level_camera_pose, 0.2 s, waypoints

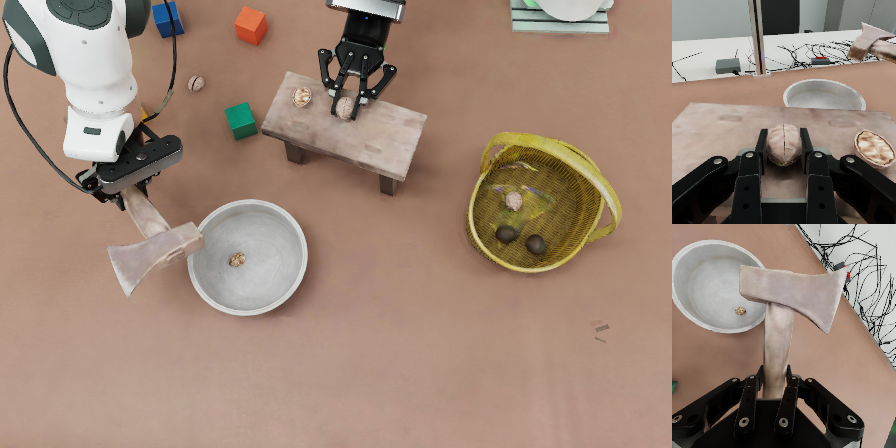R -341 847 324, -14 94 -31, -73 -31 -61, 39. L 9 825 470, -27 29 -92, -96 0 28, 32. Camera 1033, -1 95 31, 100 1 0
R415712331486594469427469439039 L502706367473529408404500528032

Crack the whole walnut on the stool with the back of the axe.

R401726325492599492413489451000 L503707368473529408404500528000
